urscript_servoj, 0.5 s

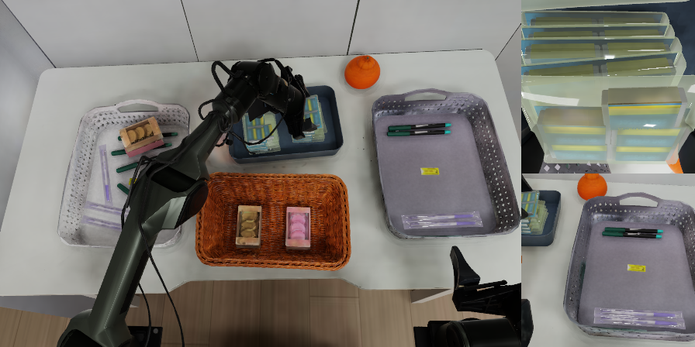R joints 5 0 -29 -2 62 0, 113 -302 281, 88 2 -48, 4 -100 3, 100. L joints -29 153 -141 -21 58 -117, 492 -73 71, 18 -50 -85, 98 11 14, 76. Camera -2 1 864, 40 4 -92, -3 -100 -6
servoj([0.0825, -0.0035, -0.5075, -0.0410, 1.0745, -0.0080]) # right
rq_move(0) # right
servoj([-0.5107, 2.6689, -2.4684, -0.3614, 1.0119, -2.0378]) # left
rq_move(62) # left

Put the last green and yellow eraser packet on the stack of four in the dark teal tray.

servoj([-0.5013, 2.7244, -2.5875, -0.3715, 1.1076, -1.9866]) # left
rq_move(24) # left
